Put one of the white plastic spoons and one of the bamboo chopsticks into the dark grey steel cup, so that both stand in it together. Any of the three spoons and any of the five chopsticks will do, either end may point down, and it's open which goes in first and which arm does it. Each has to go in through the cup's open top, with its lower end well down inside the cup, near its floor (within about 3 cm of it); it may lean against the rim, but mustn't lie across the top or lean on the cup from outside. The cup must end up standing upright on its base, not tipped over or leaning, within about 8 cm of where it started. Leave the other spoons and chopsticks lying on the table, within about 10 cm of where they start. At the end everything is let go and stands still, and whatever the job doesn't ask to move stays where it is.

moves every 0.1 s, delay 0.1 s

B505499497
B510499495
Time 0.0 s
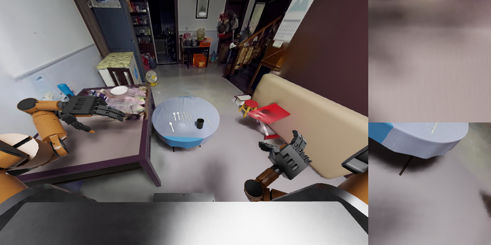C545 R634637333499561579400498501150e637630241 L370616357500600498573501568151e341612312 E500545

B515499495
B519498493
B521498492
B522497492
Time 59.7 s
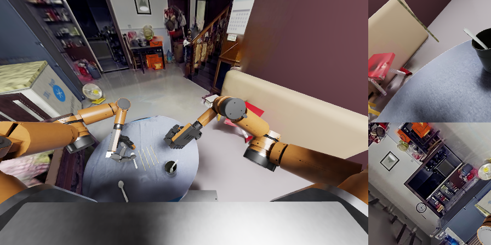C546 R484618351447510584584499554000e599601321 L421651331570569519526500403042e362592334 E500545

hold
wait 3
R498501495
R496502489
R494502487
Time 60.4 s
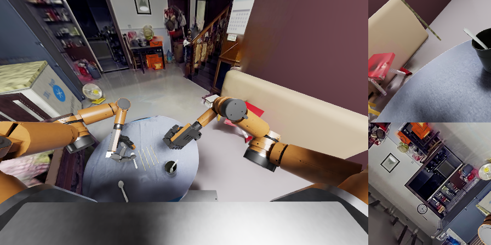C546 R484618350447510584585500553000e599601321 L421651331570569519526500403042e362592334 E500545

R494502487499499499500e501497502
R494502487e502495504
R495502490
R497502492
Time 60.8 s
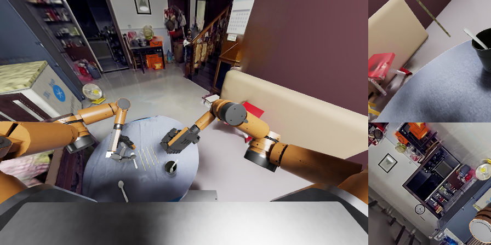C546 R481618344447511584584500554000e598600320 L421651331570569519526500403042e362592334 E500545

R496503491
R495503489
R494503488e502499502
R494504488e503498503
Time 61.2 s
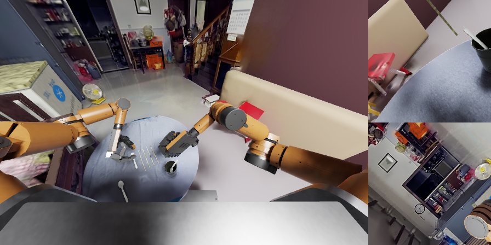C546 R479619340447511584584500554000e598601319 L421651331570569519526500403042e362592334 E500545

R496504489
R495504488
R496503491
R496504492
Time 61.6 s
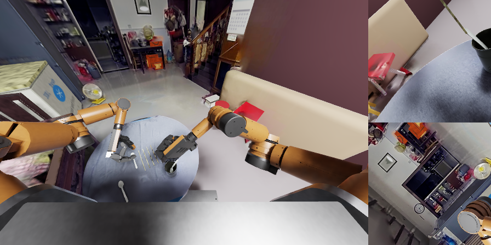C546 R477621335447511584584500554000e597601319 L421651331570569519526500403042e362592334 E500545

R495506490e501499501
R495506488e502499501
R496507490
R496507489
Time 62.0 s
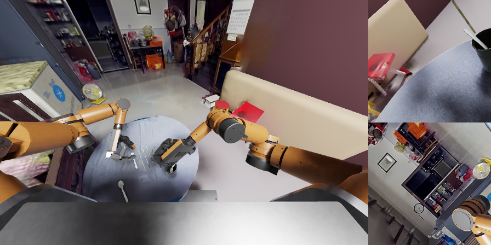C546 R475623331447511584584500554000e597602318 L421651331570569519526500403042e362592334 E500545

R495506489
R496504492
R499508495e504500502
R499512496e505501502
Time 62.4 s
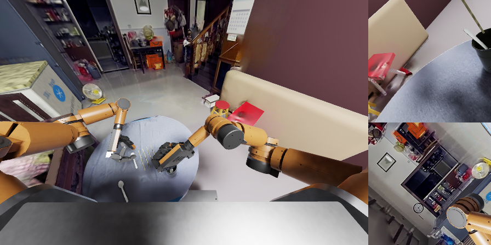C546 R473626327447511584584500554000e596603316 L421651331570569519526500403042e362592334 E500545

R500514497
R500514495
R500513495
R499513496
